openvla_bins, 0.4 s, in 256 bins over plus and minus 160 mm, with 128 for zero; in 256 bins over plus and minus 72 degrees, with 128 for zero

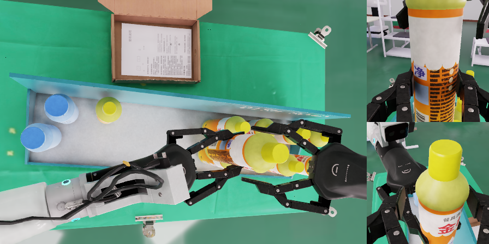R 99 47 462, -98 -20 8, 21 -97 9, 71. L 96 45 525, 93 -24 27, 24 97 4, 46. Camera 889, 26 -3 -96

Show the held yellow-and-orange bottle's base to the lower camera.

160 135 135 128 129 127 172 127 128 129 128 127 128 75
